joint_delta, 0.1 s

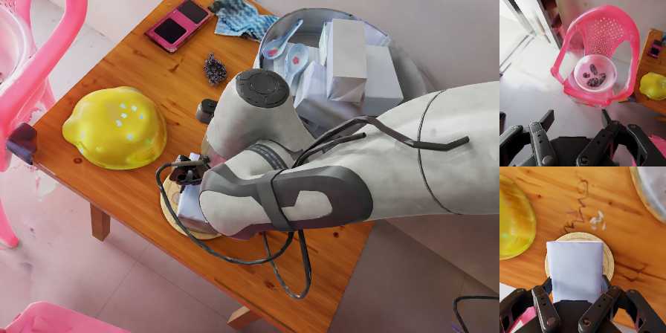R joints 43 16 1 -138 2 154 47, 355 -128 48, -1 0 -100, -10 -100 0, 88. L joints 6 -62 5 -162 1 125 8, 343 536 376, 44 0 -90, 0 -100 0, 88. Camera 7 -7 851, 45 -22 -86, 5 -96 27

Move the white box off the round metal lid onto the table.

R501506499503498504501500
